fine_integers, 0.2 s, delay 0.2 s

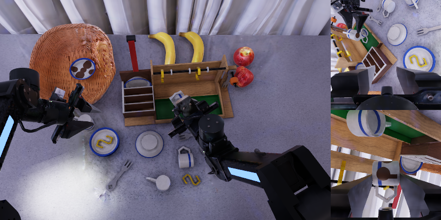R 472 -71 109, 87 32 -38, -42 88 -22, 44. L 421 188 178, 13 -65 -75, -59 55 -59, 43. Camera 156 18 804, 40 -5 -92, -9 -100 1
47212,-7132,10895,-5784,18714,734,4398,42102,18799,17755,9550,-26744,10701,4267

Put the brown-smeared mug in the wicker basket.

45472,569,12113,-10926,13220,843,0,46823,11007,16231,7346,-23626,12766,5447
